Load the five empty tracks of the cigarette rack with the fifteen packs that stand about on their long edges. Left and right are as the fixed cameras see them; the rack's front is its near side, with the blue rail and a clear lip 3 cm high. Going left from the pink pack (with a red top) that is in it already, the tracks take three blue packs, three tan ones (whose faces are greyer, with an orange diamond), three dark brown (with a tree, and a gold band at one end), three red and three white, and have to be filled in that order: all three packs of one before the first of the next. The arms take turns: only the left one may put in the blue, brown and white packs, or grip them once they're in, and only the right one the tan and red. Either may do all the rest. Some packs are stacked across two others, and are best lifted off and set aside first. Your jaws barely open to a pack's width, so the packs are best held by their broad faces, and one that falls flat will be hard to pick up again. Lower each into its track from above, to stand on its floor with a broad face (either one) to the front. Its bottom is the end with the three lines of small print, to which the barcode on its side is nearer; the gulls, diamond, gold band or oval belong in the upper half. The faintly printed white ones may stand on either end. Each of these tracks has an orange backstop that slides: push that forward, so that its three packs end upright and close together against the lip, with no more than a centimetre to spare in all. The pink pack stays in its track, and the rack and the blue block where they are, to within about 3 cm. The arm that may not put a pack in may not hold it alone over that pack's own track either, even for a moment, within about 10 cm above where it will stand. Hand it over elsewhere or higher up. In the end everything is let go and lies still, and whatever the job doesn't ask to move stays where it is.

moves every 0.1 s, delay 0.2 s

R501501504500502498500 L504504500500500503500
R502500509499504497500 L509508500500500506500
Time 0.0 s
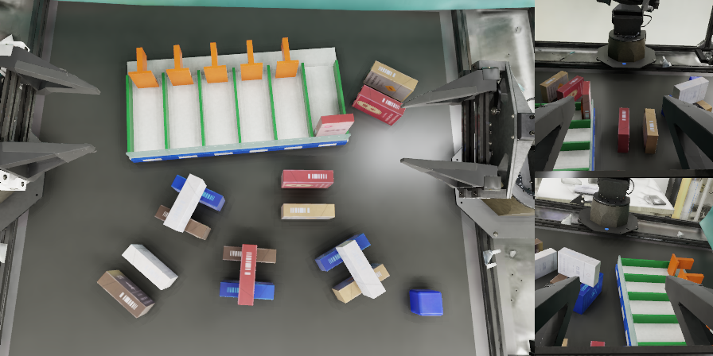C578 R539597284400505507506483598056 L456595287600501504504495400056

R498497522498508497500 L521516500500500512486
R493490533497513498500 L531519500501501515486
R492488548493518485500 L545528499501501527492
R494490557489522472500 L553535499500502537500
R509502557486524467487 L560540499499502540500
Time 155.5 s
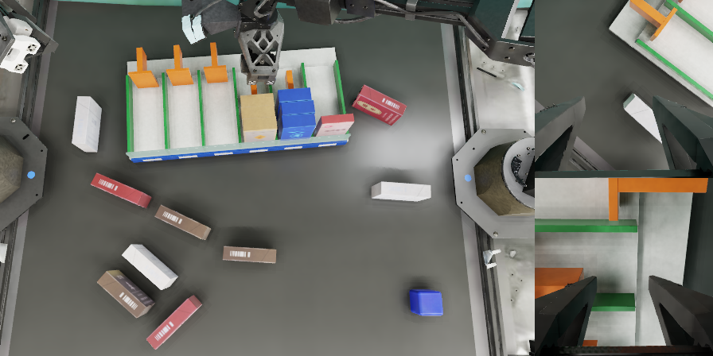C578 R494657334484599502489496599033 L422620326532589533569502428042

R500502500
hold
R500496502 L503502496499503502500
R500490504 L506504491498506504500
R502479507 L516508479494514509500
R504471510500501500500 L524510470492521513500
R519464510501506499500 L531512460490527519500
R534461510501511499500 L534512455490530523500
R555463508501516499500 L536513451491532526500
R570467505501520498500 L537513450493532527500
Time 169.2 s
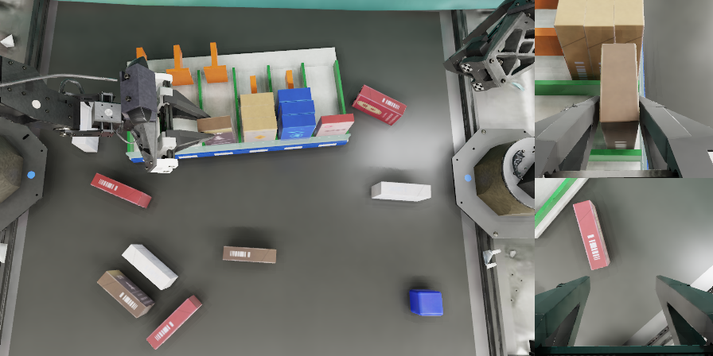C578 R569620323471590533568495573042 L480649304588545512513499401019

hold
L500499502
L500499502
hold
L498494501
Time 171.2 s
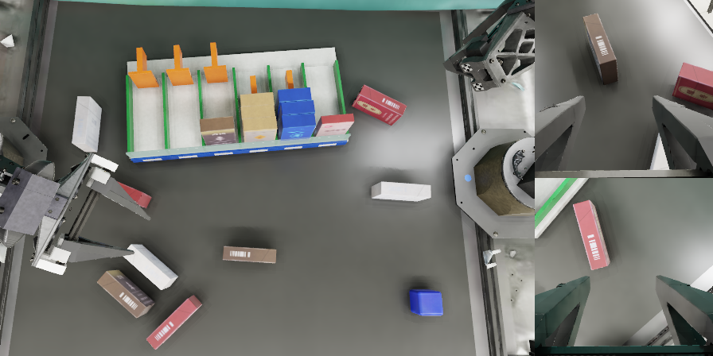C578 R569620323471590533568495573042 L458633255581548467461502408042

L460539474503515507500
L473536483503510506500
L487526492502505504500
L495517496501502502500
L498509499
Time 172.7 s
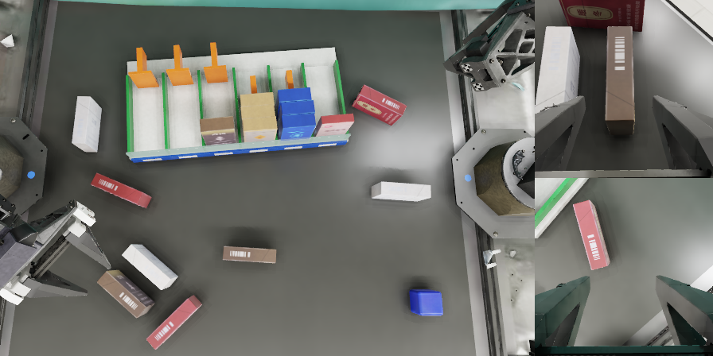C578 R569620323471590533568495573042 L440651241565556449438501421042

L502510499
L503519497
L505527496
L506529495
L505523496
L505515496
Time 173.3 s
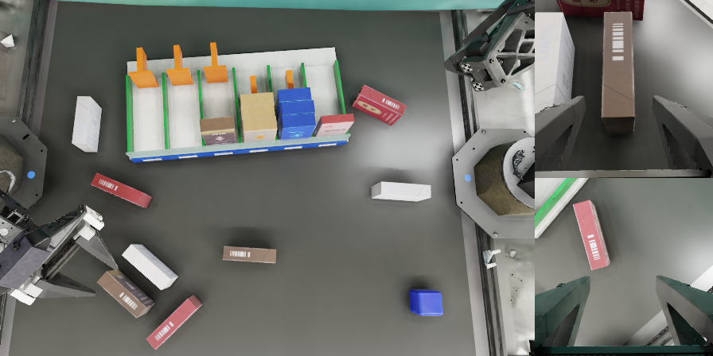C578 R569620323471590533568495573042 L441659240564558450438501422042

L505506496
L505500497
L504497497
L503497497
L503497498
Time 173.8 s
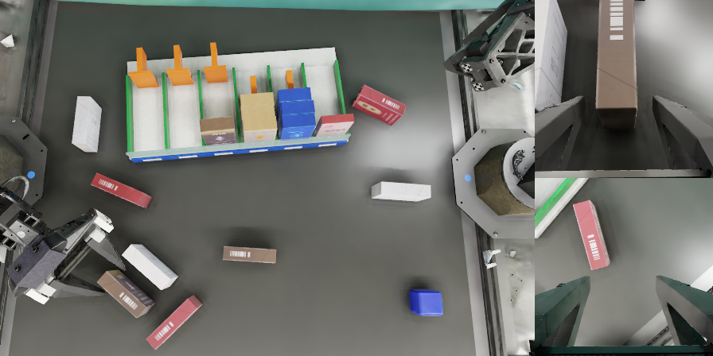C578 R569620323471590533568495573042 L441665240564558450438501421042

L503496498
L502497498
L502498499
hold
hold
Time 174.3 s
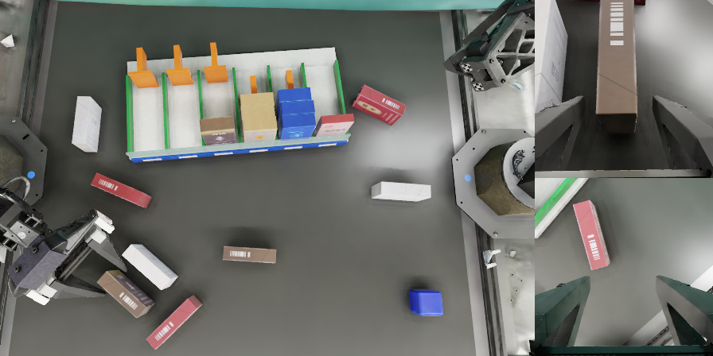C578 R569620323471590533568495573042 L442665239565557450438501421042

hold
L500499500500500500468
L500499500500500500468
L500500500500500500480
L500500500500500500490
L500500500500500500491
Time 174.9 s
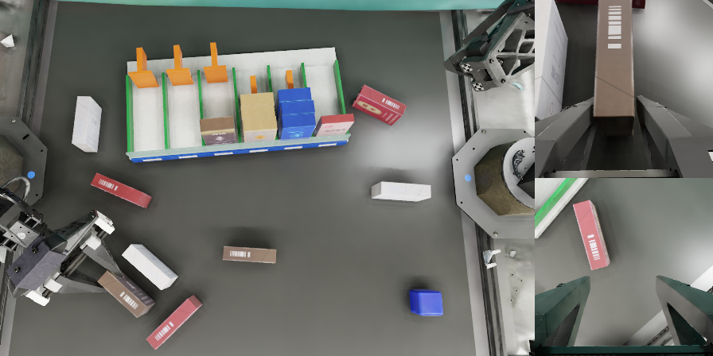C578 R569620323471590533568495573042 L442664239565557449438501421019

L500500500500500500491
L500496500
L500493500
L500483500
L500476500
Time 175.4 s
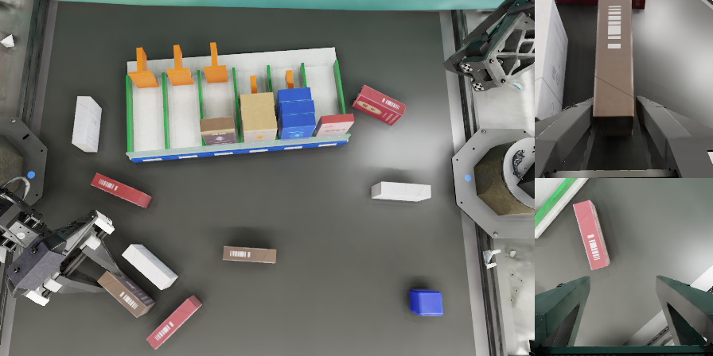C578 R569620323471590533568495573042 L442663239565557449438501422019

L501469503500499501490
L503465506501498501490
L510464519503492501490
L516465531505488501490
L521467540508484506490
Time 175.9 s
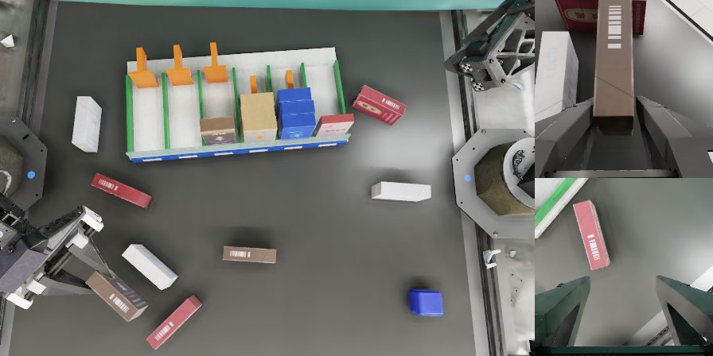C578 R569620323471590533568495573042 L442651240565557451439502421019

L523469546512482511490
L524469548512482516490
L524470550510480520490
L524470550510480523490
L525471551510480526490
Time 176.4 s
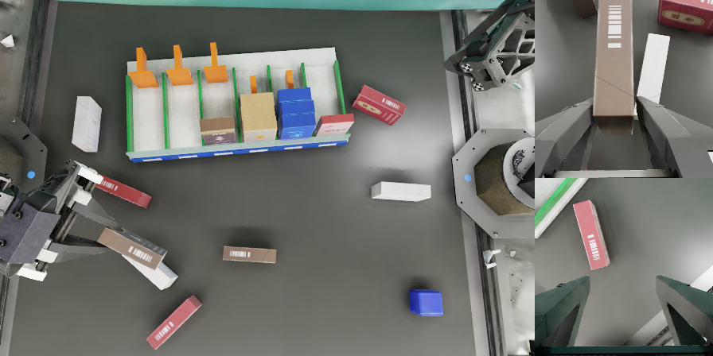C578 R569620323471590533568495573042 L451637259566572477458509410019

L525473553509481529490
L526473554508481530490
L526474555506482532490
L527473556503482532490
L526475555500483531490
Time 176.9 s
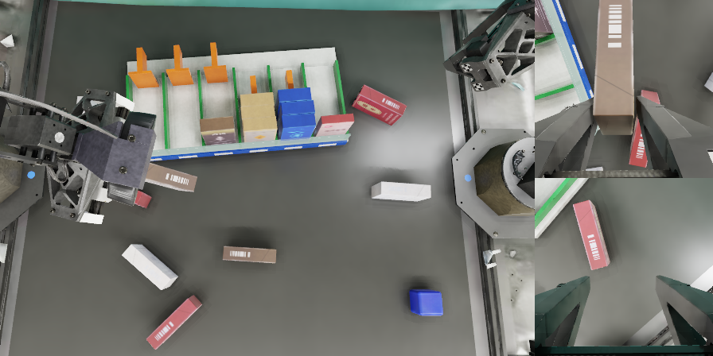C578 R569620323471590533568495573042 L460626282532595503483510402019

L524477554499484529490
L521481548497487524490
L520484542496489520490
L516489534496491516490
L513492529497493512490
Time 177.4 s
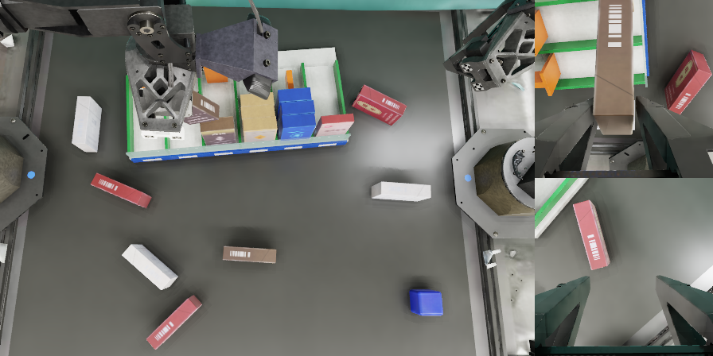C578 R569620323471590533568495573042 L470617305487599505502506400019

L509499521497495508490
L506505515498496505490
L503514508
L501521504
L499519501
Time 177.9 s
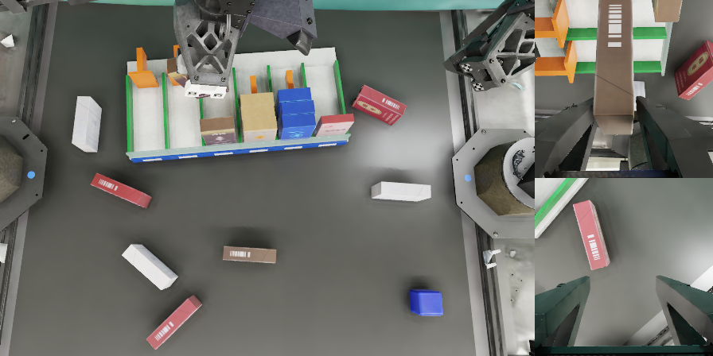C578 R569620323471590533568495573042 L474619315471596499510502401019

L497515500
L497507500
L497502500
L497498500
L497498500
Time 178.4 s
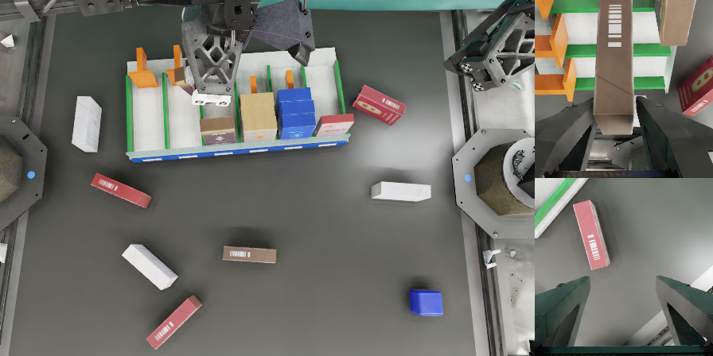C578 R569620323471590533568495573042 L475626315472596499510502401019

L497498500
L497498500
L498497501
L499497501
L500497501
L500497500
L500498500
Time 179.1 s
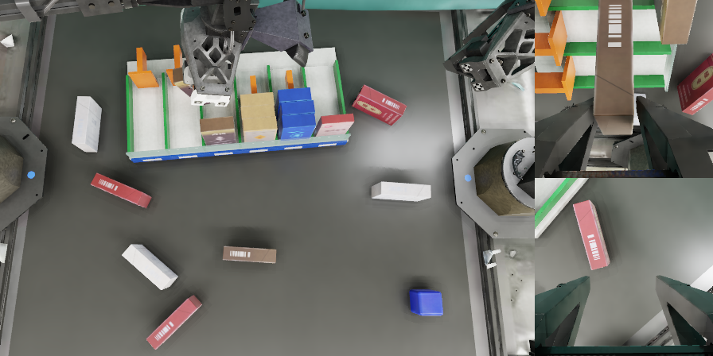C578 R569620323471590533568495573042 L474626315471596499510502401019

L500497500
hold
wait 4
L501510500
L501522500500500499490
L503529500
